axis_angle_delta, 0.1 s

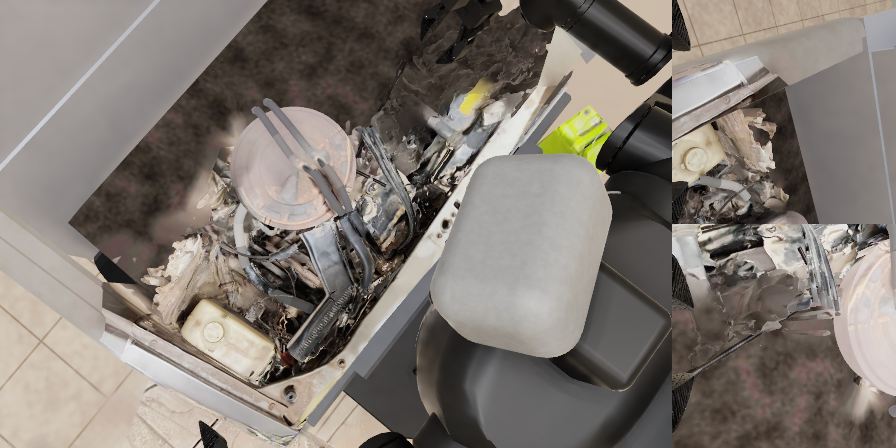R 370 -389 208, 18 40 -90, 95 -32 4, 47. L 273 435 328, 75 -32 -57, -39 -92 1, 92. Camera 195 125 1210, 10 -12 -99, -77 -63 0

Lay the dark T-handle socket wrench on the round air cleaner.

right position: 2.9 1.9 -4.8; rotation: -0.18 0.12 0.98 16.9; gripper: 2.8
